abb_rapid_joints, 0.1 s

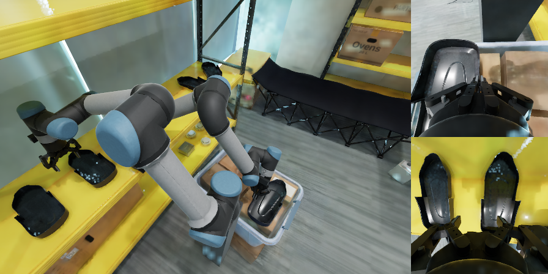R joints -81 -60 80 -111 -86 7, -259 403 153, -7 0 -100, 100 4 -7, 85. L joints -251 -32 89 -138 -118 120, 229 -346 -169, -48 -2 -88, 12 99 -8, 4. Camera -351 -385 848, 58 38 -72, 54 -84 0
T_ROB_R: MoveAbsJ [-80.9,-59.5,79.8,-110.6,-85.9,7.2], vmax, fine, tool0;
T_ROB_R: g_MoveTo 84.9;
T_ROB_L: MoveAbsJ [-250.8,-31.5,88.7,-138.0,-117.6,119.6], vmax, fine, tool0;
T_ROB_L: g_MoveTo 3.6;

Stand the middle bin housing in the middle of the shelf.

T_ROB_R: g_MoveTo 85.0;
T_ROB_L: MoveAbsJ [-250.8,-31.0,88.6,-138.4,-117.5,119.6], vmax, fine, tool0;
T_ROB_L: g_MoveTo 0.0;
